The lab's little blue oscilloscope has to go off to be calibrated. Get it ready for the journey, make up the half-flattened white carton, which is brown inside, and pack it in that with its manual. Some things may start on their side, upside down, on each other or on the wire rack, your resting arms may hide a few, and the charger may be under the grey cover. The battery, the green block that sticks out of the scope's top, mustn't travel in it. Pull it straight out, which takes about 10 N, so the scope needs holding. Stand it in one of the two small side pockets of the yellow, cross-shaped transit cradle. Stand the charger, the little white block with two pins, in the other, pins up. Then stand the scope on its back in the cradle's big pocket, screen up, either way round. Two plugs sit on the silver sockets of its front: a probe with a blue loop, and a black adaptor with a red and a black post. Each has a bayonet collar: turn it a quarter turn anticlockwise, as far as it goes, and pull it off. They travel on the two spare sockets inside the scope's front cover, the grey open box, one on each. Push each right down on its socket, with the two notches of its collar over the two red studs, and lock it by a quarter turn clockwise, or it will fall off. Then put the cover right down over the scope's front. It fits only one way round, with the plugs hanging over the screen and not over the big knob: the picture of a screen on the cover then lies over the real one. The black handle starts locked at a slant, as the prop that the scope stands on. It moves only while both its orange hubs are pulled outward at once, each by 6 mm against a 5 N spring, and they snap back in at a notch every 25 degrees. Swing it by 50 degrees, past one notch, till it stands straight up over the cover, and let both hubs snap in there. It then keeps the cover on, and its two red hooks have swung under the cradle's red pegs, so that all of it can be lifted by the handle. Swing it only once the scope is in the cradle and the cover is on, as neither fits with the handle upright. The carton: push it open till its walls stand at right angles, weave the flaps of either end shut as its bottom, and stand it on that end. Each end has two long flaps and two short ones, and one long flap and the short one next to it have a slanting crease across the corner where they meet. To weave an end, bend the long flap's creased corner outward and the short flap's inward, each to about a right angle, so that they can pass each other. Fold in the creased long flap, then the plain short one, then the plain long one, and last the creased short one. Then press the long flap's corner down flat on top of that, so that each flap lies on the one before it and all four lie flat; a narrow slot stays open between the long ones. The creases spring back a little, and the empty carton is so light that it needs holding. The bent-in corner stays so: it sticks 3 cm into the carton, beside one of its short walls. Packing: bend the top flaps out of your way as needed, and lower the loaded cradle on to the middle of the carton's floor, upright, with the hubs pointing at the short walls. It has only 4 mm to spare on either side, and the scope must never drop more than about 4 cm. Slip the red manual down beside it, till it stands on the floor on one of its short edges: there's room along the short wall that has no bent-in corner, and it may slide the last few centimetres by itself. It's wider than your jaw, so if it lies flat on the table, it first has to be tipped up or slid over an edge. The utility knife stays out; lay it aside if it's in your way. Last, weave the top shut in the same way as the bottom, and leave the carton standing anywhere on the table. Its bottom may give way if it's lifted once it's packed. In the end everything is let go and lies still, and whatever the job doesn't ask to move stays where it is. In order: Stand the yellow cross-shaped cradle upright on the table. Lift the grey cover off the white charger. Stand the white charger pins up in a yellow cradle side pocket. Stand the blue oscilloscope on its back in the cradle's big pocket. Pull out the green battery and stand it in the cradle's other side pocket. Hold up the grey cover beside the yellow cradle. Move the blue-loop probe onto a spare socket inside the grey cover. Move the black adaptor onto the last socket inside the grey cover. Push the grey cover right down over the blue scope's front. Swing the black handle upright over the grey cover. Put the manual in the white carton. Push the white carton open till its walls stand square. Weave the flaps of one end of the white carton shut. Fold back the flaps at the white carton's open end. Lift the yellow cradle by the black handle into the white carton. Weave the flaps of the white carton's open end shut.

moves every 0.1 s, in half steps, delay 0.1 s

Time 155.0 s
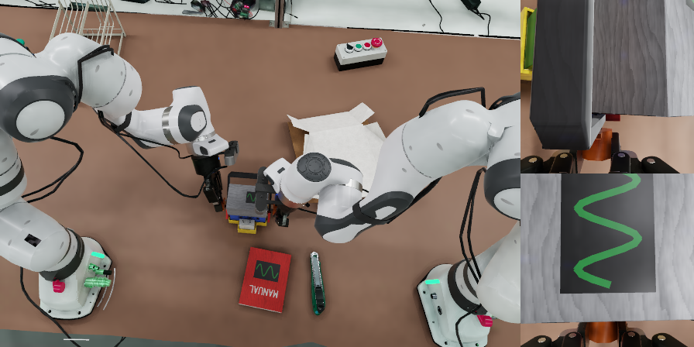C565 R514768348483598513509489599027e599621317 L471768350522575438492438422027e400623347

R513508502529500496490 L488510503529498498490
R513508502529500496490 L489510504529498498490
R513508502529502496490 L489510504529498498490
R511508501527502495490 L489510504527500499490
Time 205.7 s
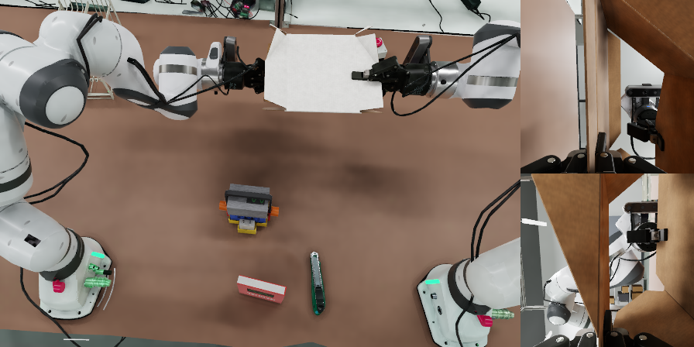C565 R557684405400500506500600500004e635610307 L521711425600501496501400498004e400629358

L501520456
L499518455
L499514455
L499512455
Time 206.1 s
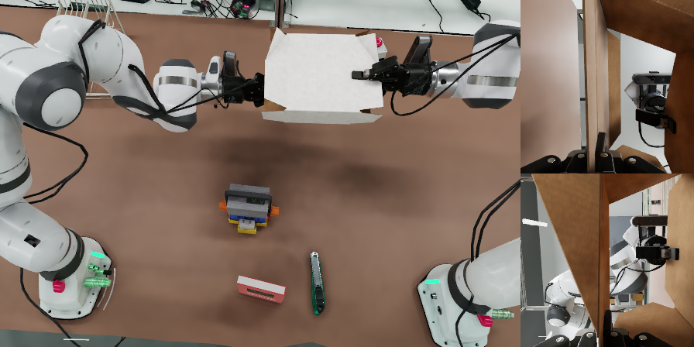C565 R557683405400500506500600500004e635610307 L520716415600501496501400499004e400628356

L502508459
L502504463
L500502467
L499502469
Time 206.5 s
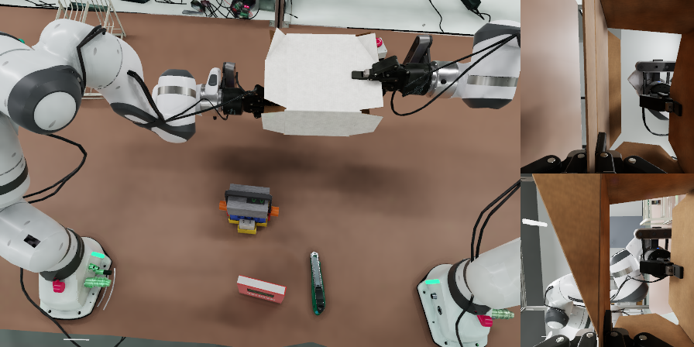C565 R557683405400500506500600500004e635610307 L520717408600501496501400498004e400626354

L500500480
L503500495
L504498502501500498526
L503500504501500498526
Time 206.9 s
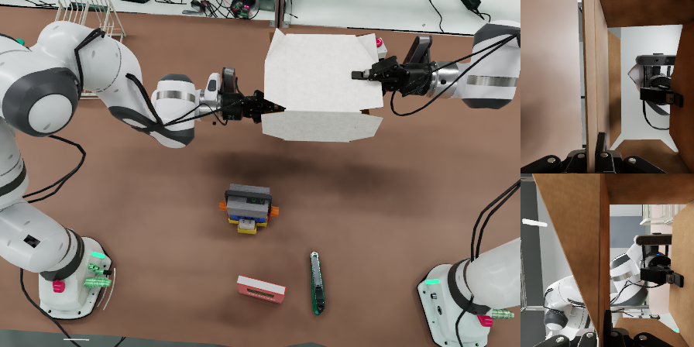C565 R557683405400500506500600500004e635610307 L520717405600501496501400498005e399625352

L501500503500500500524
L501504503500500500514
L501502503500500500505
hold
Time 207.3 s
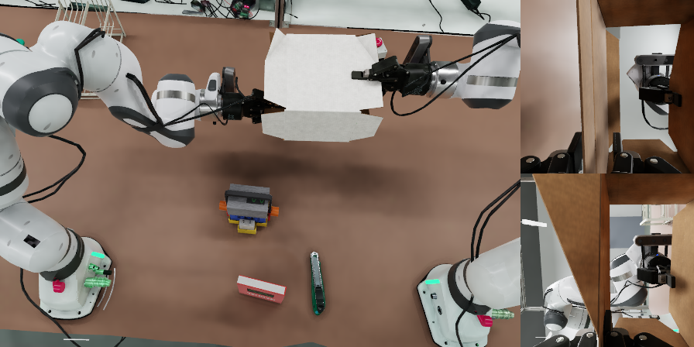C565 R557683405400500506500600500004e635610307 L520717405600500496500400498030e400625352

hold
hold
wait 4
L471500502
L439500502
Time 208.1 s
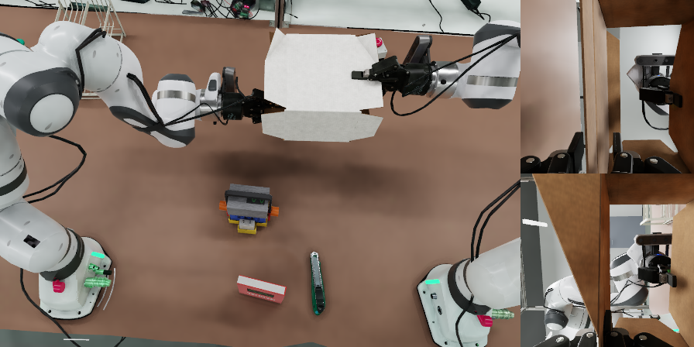C565 R557683405400500506500600500004e635610307 L519718406600500496500400498030e399625352

L418498501
L448496498
L458490500
L448484507
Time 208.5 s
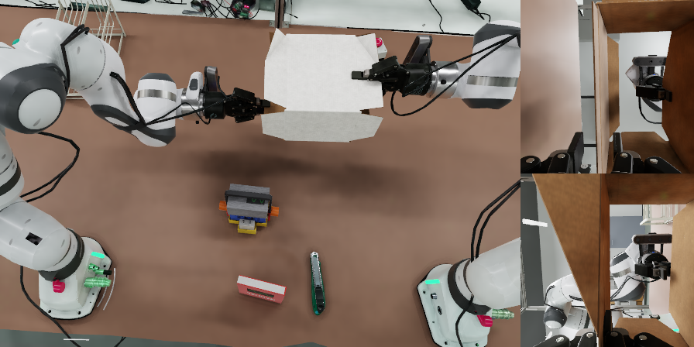C565 R557683405400500506500600500004e635610307 L507717406600500496500400498030e394622351

L424480511
L416460518500500500509
L419444521500500500509
L413432530500500500512
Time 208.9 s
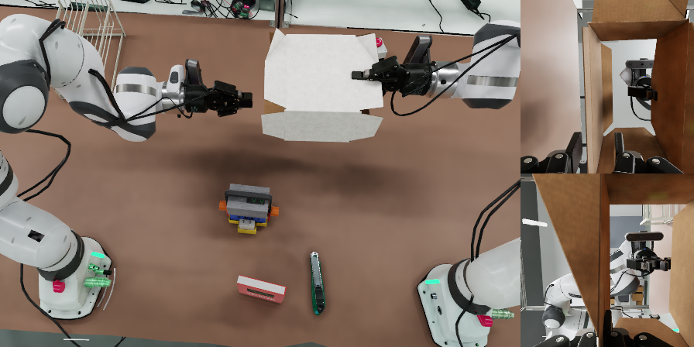C565 R557683405400500506500600500004e635610307 L493712410600500496500400498036e388619347

L410436526500502500506
L449466514
L486490502
L510506494
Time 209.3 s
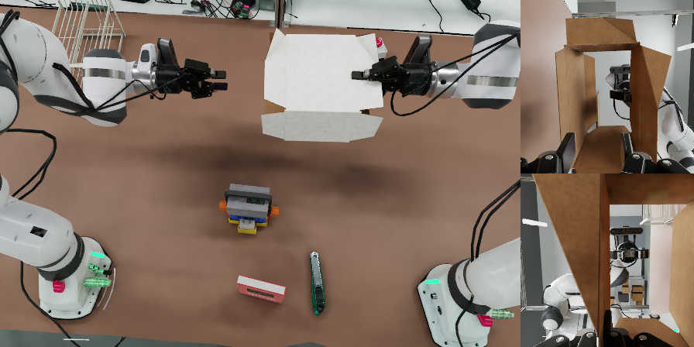C565 R557683405400500506500600500004e635610307 L479701415600500495500400498045e381614340

L504504500
hold
hold
hold
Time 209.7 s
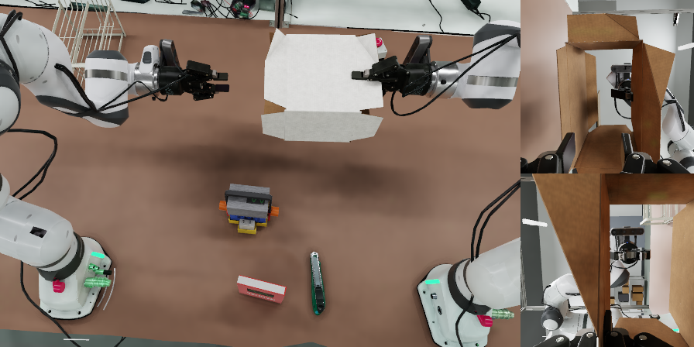C565 R557683405400500506500600500004e635610307 L480702414600500496500400498045e382615341

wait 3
L510498516482500500500
L521494534466500502500
L532494548463500503500
L533496547463500503500
